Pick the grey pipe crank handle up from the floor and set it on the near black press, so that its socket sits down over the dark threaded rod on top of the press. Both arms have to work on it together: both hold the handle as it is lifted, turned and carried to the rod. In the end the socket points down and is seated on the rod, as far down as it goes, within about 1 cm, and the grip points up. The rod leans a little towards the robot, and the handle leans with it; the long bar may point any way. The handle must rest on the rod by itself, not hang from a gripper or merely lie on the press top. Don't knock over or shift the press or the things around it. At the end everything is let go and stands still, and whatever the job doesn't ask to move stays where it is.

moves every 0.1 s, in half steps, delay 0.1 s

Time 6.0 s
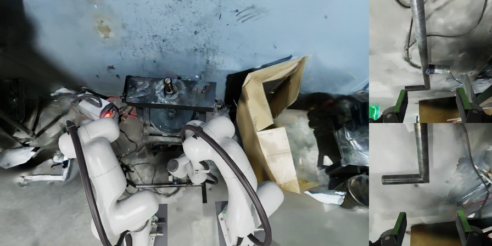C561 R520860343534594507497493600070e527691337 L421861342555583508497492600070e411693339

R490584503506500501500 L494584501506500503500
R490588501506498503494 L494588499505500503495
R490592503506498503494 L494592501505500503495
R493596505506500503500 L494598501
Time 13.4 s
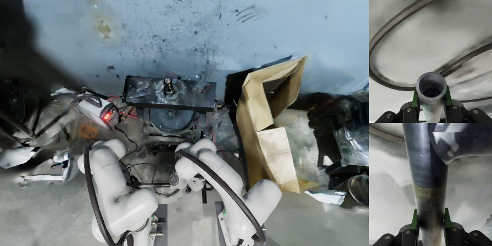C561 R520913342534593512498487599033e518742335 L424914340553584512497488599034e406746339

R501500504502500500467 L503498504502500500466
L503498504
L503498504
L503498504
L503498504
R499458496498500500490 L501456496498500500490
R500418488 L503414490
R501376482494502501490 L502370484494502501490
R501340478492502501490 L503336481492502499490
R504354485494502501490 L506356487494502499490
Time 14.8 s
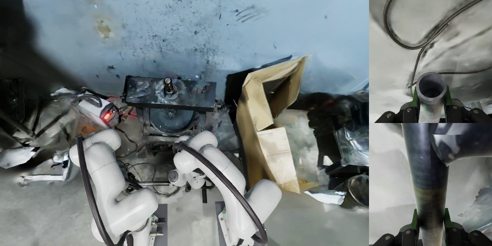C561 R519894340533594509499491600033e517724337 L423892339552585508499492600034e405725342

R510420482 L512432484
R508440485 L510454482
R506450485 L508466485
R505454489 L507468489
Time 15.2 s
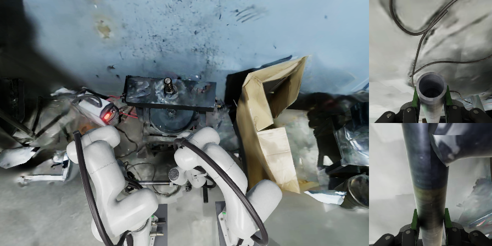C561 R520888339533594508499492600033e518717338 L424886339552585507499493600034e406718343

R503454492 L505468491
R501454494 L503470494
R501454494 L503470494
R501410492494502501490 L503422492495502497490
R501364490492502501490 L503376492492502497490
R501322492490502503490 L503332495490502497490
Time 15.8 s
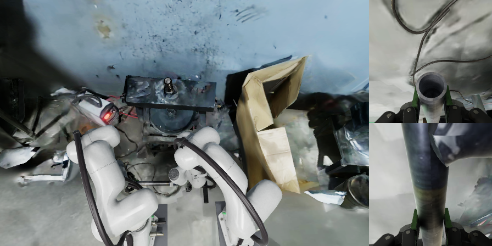C561 R520886338534594506499494600033e519715338 L424884338552585506499494600034e407715343

R504338497492502503490 L506350497494502497490
R508324499494502501490 L510338497493500495490
R511360494 L515378490495500493490
R509346495494500501490 L513364492494500489490
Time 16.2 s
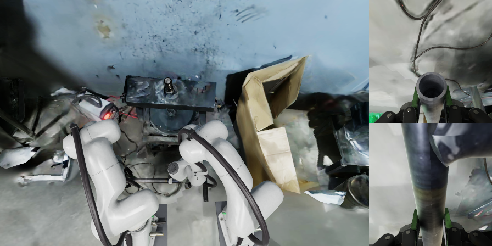C561 R518871339532595502501498600033e525701340 L422868340551586502500498600034e411699342

R508332501494500501490 L512348496492500485490
R508356501 L512370496494500487490
R508340511496500503490 L511352505494500483490
R508328515496500503490 L513340506493498479490
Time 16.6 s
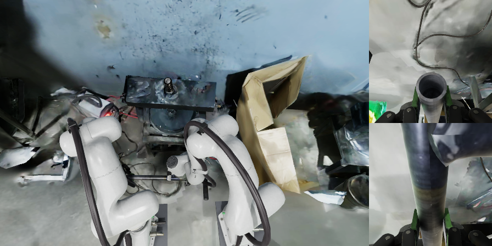C561 R517857340532595498501502600033e533688339 L421854341553585499501501600034e415686338

R509356509 L514368500495498480490
R508344517498500502490 L513354504495498478490
R511336519498500502490 L513342508493498477490
R507320523496500503490 L512324512490498473490
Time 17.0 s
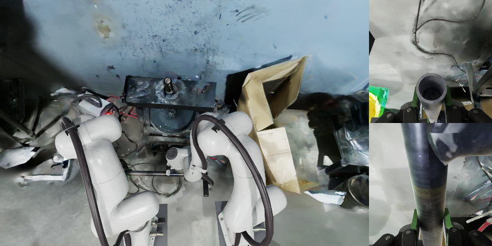C561 R516841342531595493503506600033e542675335 L420838344559581496501503600034e419674332

R511352521 L515358508493498479490
R512346525502498502490 L516352510493498477490
R513342522502498502490 L517346508490498473490
R512328525498498502490 L516330512486498470490
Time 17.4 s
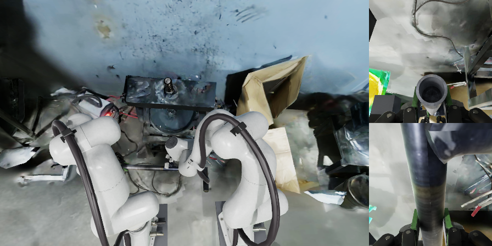C561 R515824345529595488504512599033e551662328 L419820348565576494502506600034e422664323

R512360525 L513362508488498475490
R510354529505498503490 L514356510488498475490
R512350525502498502490 L516350510486498474490
R511334523499498504490 L516330510482498470490
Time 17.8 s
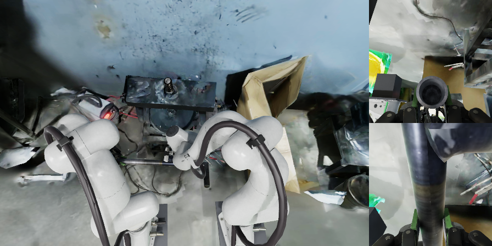C561 R514807348527595482505517598033e557653316 L419803352572568491502511599033e424658316

R508322527497500506490 L512316514479498469490
R506358525 L509356507483498476490
R504356526499498508490 L507356505481498476490
R503352520493500511490 L506350503474496473490
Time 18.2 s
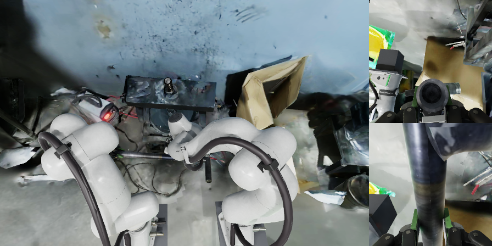C561 R515789350523594476506524597033e559646301 L420783356580559487503517598033e425654311

R501336520486504516490 L505330507467496468490
R497322525483506521490 L502318514465496467490
R495356523490504518490 L499360506474498475490
R493356523489506520490 L499360508472496476490
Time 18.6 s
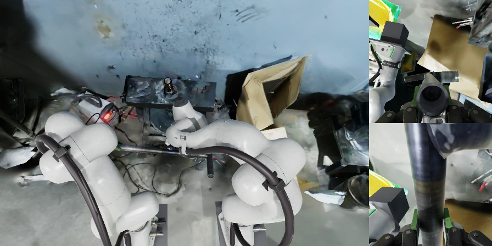C561 R515772350516592465507534594033e561643291 L421764360587547482504529596033e425654309

R495350519485510522490 L501352510468494472490
R495334519479514525490 L503330518463492467490
R491318525478518529490 L502320528461490465490
R491356523487514522490 L499364518470492474490
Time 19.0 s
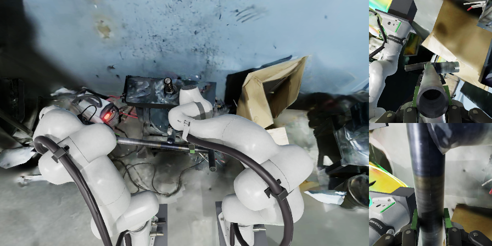C561 R515755351506588454508546589033e562643288 L421746363591535479505542591033e424654309

R489354524485516524490 L497366521470492474490
R489348520483518525490 L497358525468490472490
R487330524478524529490 L499336533465488469490
R485360524485520522490 L495370525472492476490
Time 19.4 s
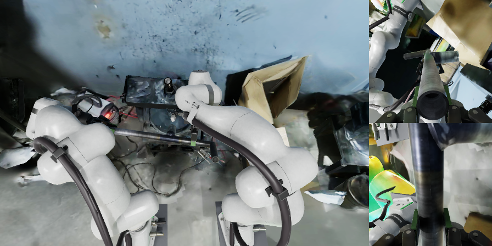C561 R515738353493583445508556583033e564642288 L422728368595523480505554584032e423654309

R484354529485520524490 L494368529473492478490
R480346529483522525490 L491358534473490478490
R476330534480526529490 L488340542471488478490
R476360530485522522490 L486376530479492483490
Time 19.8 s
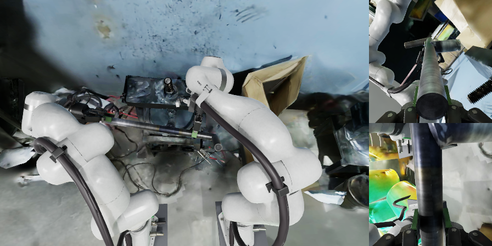C561 R515722357478577439508563577033e566642289 L422711374598511483506564577031e422654309

R475352536485524522490 L484376531480494487470
R475344538483526523490 L482372533478494487479
R476324542480526529466 L478358544476492487488
R488356530485520522466 L480394527482496490500
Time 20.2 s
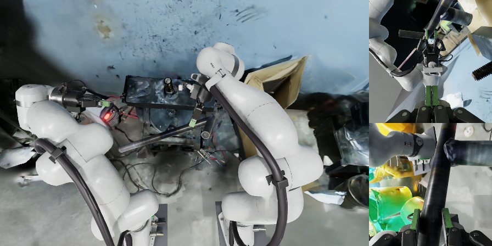C561 R511707362464570439510569572030e567643292 L422693382599502488507570571002e422654309

R500500500500500500474 L500500500500500500500
R500500500500500500484 L500500500500500500500
R505496503502502500490 L500504498
R503496504 L500494500
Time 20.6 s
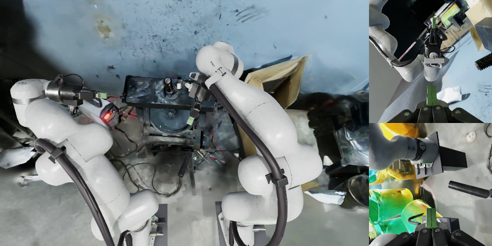C561 R509707362462569438508569572000e567643293 L421687385599501489507573568000e421655309

R503496504 L500492500
R503496504 L500492498
R503496504 L500492498
R503496504 L498492498
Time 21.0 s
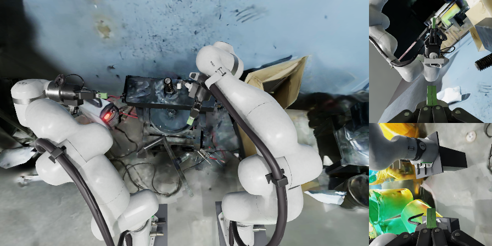C561 R509707362462569438508569572000e567643293 L422687385599501489507573568000e421655309

R503496504 L498492498
R503498504 L498492498
R502498502 L498492498
L498492498
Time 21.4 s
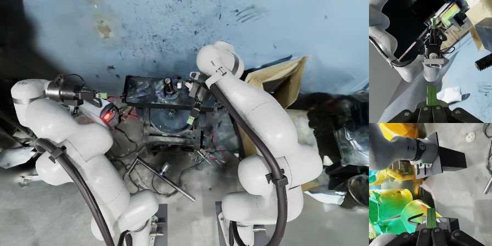C561 R509706362462569438508569572000e567643293 L422687385599501489507573568000e421655309

L498492498
L498492498
R485516478495500507514 L493516511508504501514
R470532460488498514509 L487538522515508504509
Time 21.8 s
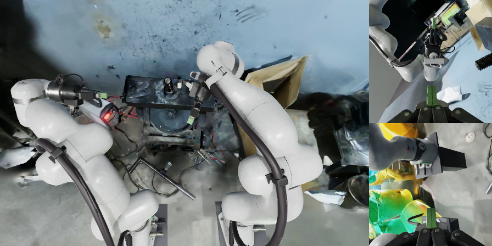C561 R509706362462569438508569572001e567643293 L422686385599500489507572569001e421655310

R457550439483496521506 L482562533523512505506
R464550446486496516500 L482564531519512505500
R462558447486500516505 L478578527521514507507
R458564447486504516507 L475586526525514509507
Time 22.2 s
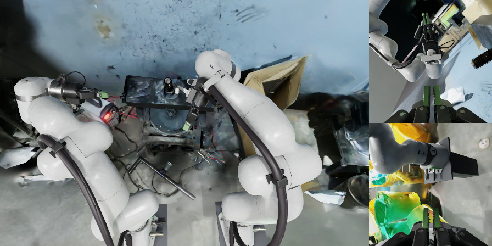C561 R504710356458560432501575566010e567643293 L421691389599502487508567574010e419658314

R453570440486506516500 L473592524528516510505
R463562451490506512500 L476576517523514509500
R462564449489508510506 L476580516523514509506
R461568449489510510506 L478586513528514510506
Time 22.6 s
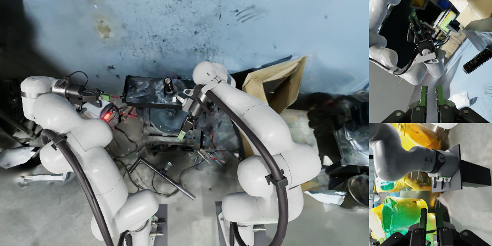C561 R498718349452551428496580560016e567643292 L419702393598506483510558581016e416664319

R456574444487514510500 L476596514530516510506
R465564452491512507500 L479580509523514509500
R465568450491514505507 L479584507525514509506
R463572451490516503507 L478590503530514510506
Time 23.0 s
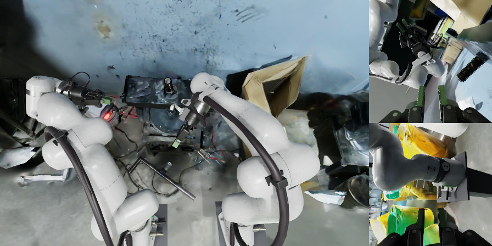C561 R492725342446543428494584554022e566643292 L417712395597512480512548587023e414669324

R458582447490520501505 L478600501532516510505
R469570454492516501500 L482580499525514509500
R472574456494518497506 L483586496525514509507
R470578458493520495506 L483592494529516508507
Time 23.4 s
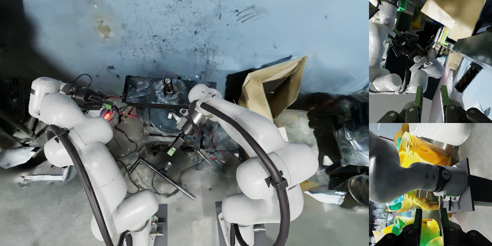C561 R486734337439538430496587550029e565643292 L416724396596518478515537592029e413672327

R465586454493524495505 L483604492532516510506
R474570459495518495500 L487580492525514507500
R478574461497518492507 L488584488525514507506
R477580463497522490506 L490590483527516508506
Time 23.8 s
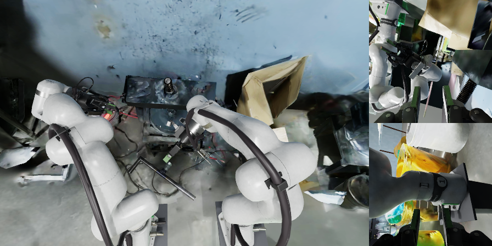C561 R481743332433536435502589546035e564643291 L414735396594525476518525595035e413675328

R472590461496524488506 L491602479532518510506
R481574464498518488500 L495582480523514507500
R485578464498518486506 L499584476523516505507
R483582468500520484506 L498590474525516507507
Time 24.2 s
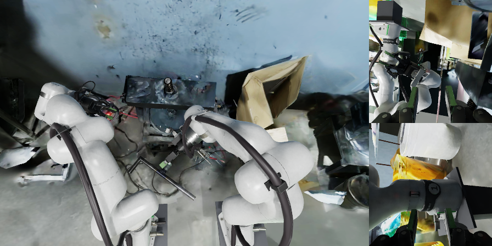C561 R477753328427537442511589544042e563643291 L412747396592531476522512597042e412676330

R481592466499522482500 L498602470529518508505
R488576469500516484500 L500582472523516505500
R490580469500516484507 L501584467523518505506
R490586475501518482507 L501590465525518507506
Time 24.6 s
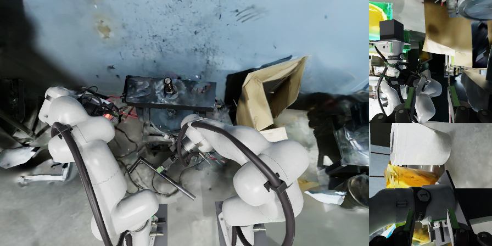C561 R473762325424541450521589542049e562643291 L411758394590537475526501597049e413677331

R488598473503520477505 L499600464529520508506
R494580473501514482500 L501580465521516505500
R496582472503514479506 L503580463523518505506
R497588478503514477506 L501588462525520505506
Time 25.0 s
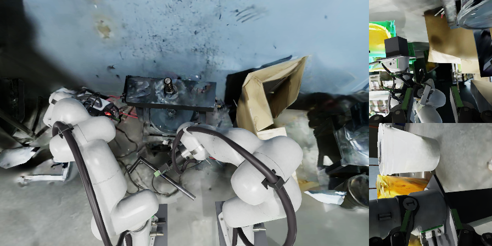C561 R470772323423548457532586540055e559644294 L411770392587543476531490594055e413678331

R497598478505516475500 L500598458529522506505
R501580478503512479500 L503578463521520505500
R503584477503510479504 L505580461521520505505
R504590483505510477500 L502586459523522507505
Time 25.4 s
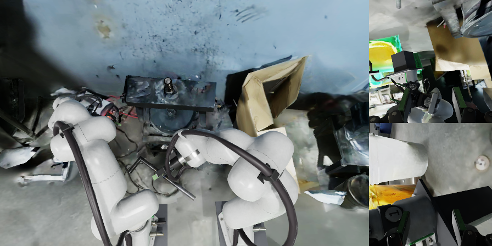C561 R468782322425555464543582538061e556645297 L411782390584548476537479590061e413679332

R500600486506512473500 L502598455527524506500
R498580486505508479500 L502576459521520505500
R498582488503506477500 L502578457521522505500
R501590492505508477500 L502584457523524507500
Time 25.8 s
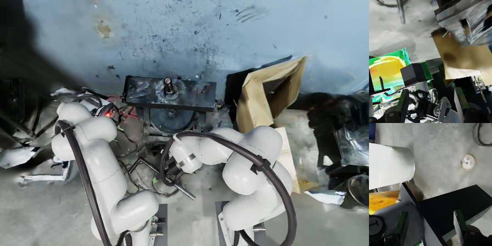C561 R467792320428563470553577537065e552648303 L410793387581554477544469584066e413680333

R501600496506508473500 L502594453527526506500
R503608492506508473500 L503600451527528506500
R503612494506506471500 L503604449529530506500
R505612495506504471500 L503600451527530506500
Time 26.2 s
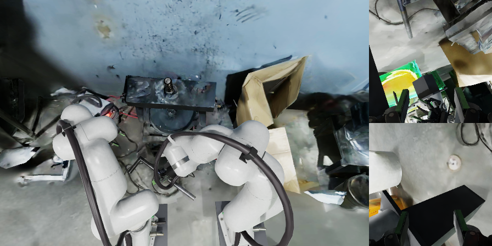C561 R467803320434571476562570536065e546653310 L410806384577560478552460575066e413681334

R510614501508502471500 L501600451527530506500
R513616504508502473500 L501600451529530506500
R515610504508500473500 L502594453527530506500
R519612505508500473500 L502594453527532506500
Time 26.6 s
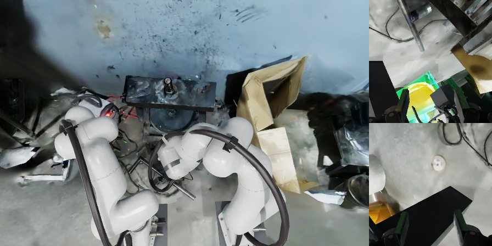C561 R466816321442579480571561536065e538661318 L410820380572566479562452562066e413685336

R523614507508498473500 L502596455529532506500
R523606507509496475500 L502588457527530506500
R527608508511494476500 L502590457527532506500
R530610512511494476500 L500592460529532506500
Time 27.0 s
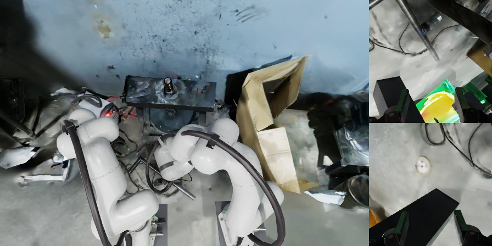C561 R468829323449585483576553537065e529670322 L409834377566572481571448547066e412688338

R530600510511494478500e441574514 L501582464525530505500
R532602512511492478500 L503584463525530505500
R536604513511490480500 L503588465527532504500
R536594513509490481500 L503578467525530505500
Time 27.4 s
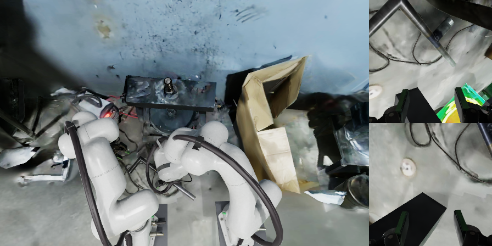C561 R470841325455588487579546541065e521679323 L409846374560578483579446530066e411693339

R540598513512488482500 L504582469525530505500
R540600515512486482500e442576488 L504584471527532506500
R538588511512488484500 L504574473523530505500
R538592511512486488500 L507576475523532505500
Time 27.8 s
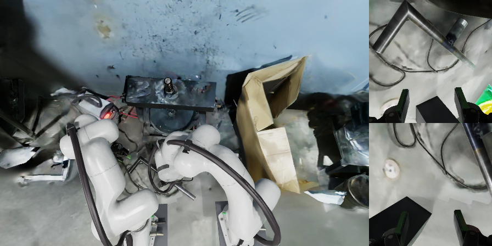C561 R474853329461591489579539547065e515688324 L408857372554583485584448512066e409698340

R538594513513484492500 L505580477525534507500
R538584513511486492500 L505570479523530505500
R543588516513484494500 L505576479523532507500
R545592520514482496500 L501580482523534507500
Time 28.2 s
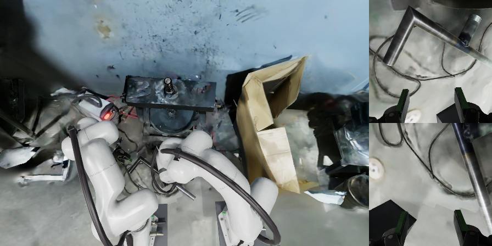C561 R477864332463593493577535554065e509697321 L408867371548587488587452494066e408704341

R543580516514484496500 L502570484521530505500
R547584516514482496500 L502574486521532507500
R549588517516480498500 L501578490523536509500
R544576514514484498500 L503568490519532507500
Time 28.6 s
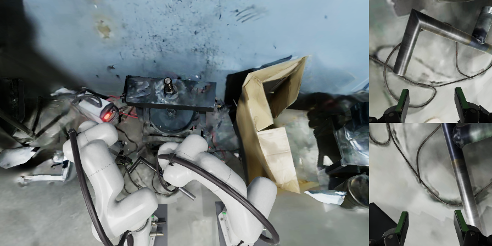C561 R481874336463593496572531561065e506706320 L407876371541591492588458477066e406710342

R549580515516482500500 L503570492519534507500
R548576513516482502500e477572477 L501568494519534507500
R548572513516482502500 L499566494517534508500
R541558506512486498500 L503552492513526504500
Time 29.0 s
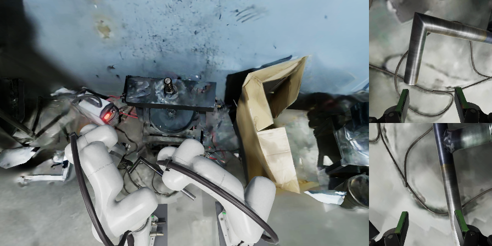C561 R486883340460592501566529569065e503714319 L406885372535594496586466462066e404717341

R539550503510488499500 L503546492511524505500
R535544501510490499500 L503540494509522505500
R535540503510490499500 L503538494509522505500
R535538501508492499500 L505536491508520503500
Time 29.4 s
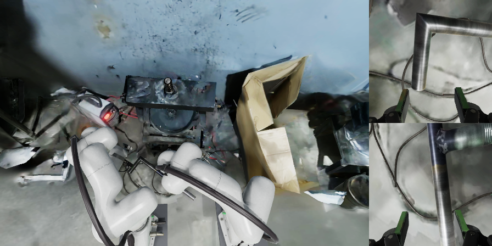C561 R488889342457590504562526574065e502720317 L405890373531595498584472453066e403722341

R534536497506492497500 L507534489506518501500
R534534497506492497500 L506532487506518501500
R532532496506492497500 L507530489506518501500
R532530496506494497500 L507530489506518501500
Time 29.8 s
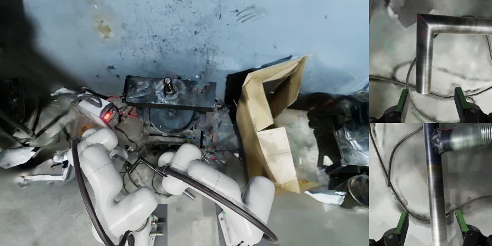C561 R490892344456589506559525577065e501724317 L405892373528596500582476448066e403724341

R531528494506494497500 L509528489504516501500
R529524492503496495500 L508524487502512500500
R527520488 L508520487502510500500
R525518488 L508516487502510498500
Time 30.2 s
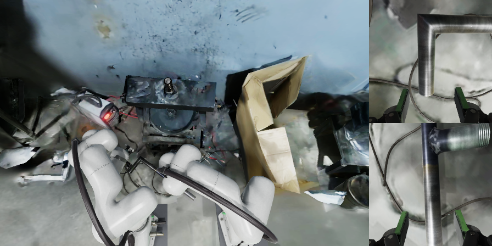C561 R491894345455589507557523578065e501726317 L405894374527596501581478445066e402726341

R522516487 L510516484502510498500
R524514486 L510514484502510498500
R524514486 L510514484500510498500
R524514486 L510514484500510498500
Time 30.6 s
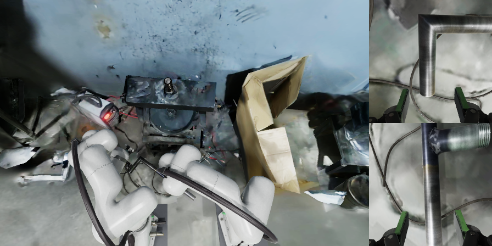C561 R491894345454589507557523579065e501726317 L405894374527596501581478445066e402726340

R527514488 L510514482500510498500
R527514488 L512514482500510498500
R527514488 L512514482500510498500
R524514486 L512514482500510498500
R524514486 L512514482500510498500
R522514487 L512514482500510498500
R519510489 L510514484500508498500
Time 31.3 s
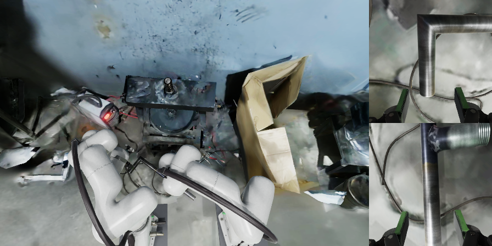C561 R492895345455589507557523579065e501727317 L405895373527596501580478444066e402727340

R517508492 L505510489
R517508492 L501504496
R517508492
R517508492
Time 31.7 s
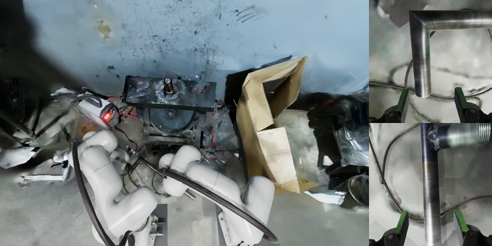C561 R492895344455589507557523579065e501727316 L406896371528596500578477442066e402728340

R517508492
R517508492
R515508492
R511504494
R506500497
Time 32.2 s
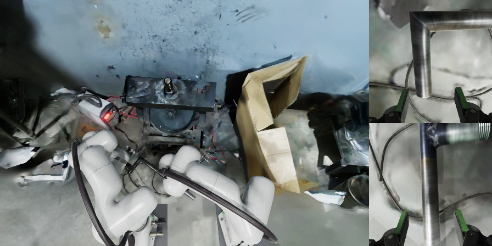C561 R494896344456590507557522579065e501728316 L406896372528596500578478441066e402728340

hold
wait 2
R488518504500500500491 L500522502500500500491
R475538508500502500491 L500546502500498500491
R475538508500502500494 L500544502500498500493
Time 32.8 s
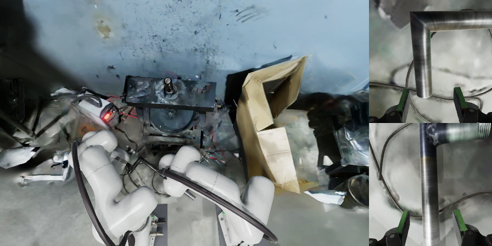C561 R493896344456589507557522579059e501729316 L406897372528596500578478441060e402729340

R477552505 L502554502
R482558501 L502554502
R482560501497504496500 L503554504
R488548500495504497500e516546512 L501542504
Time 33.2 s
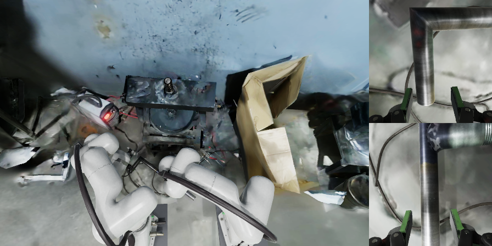C561 R490902345455589507556522580055e501734316 L406903372528596500578478441057e402735339

R490544499495506497500e516540514 L503536504
R492538501496506499500 L503530506
R493536505496506499500 L505528505
R495532505496506499500 L505526505
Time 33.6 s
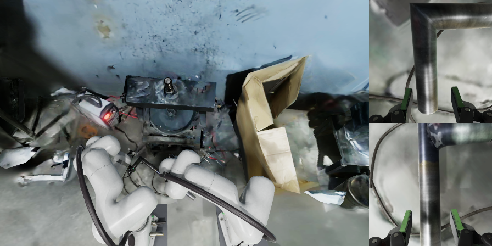C561 R488907345456589507556521580055e502739315 L406908372528596501578478441057e403740339

R495532505496506499500 L506524503
R494530503496506499500 L506524503
R494530503496506499500e524528525 L506524501
R496526503496506499500e524522529 L506520501
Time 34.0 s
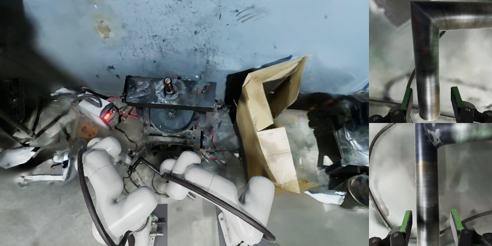C561 R488910345456590507556521580055e503742316 L407911372528596502578479441057e403743338

R496518503 L506514501
R499512504 L506510503
R499508504 L505506503
R498508502 L505504503
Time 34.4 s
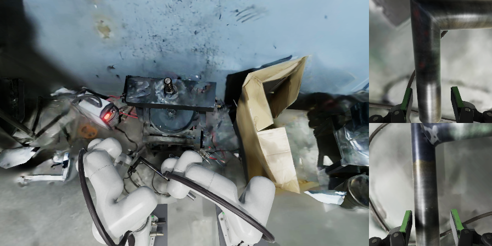C561 R488912345456590508558522578055e505744317 L407913372528596502578479441057e403745338

R498508500 L506504501
R498508500 L506502499
R500506500 L506502499
R500506500 L504502497
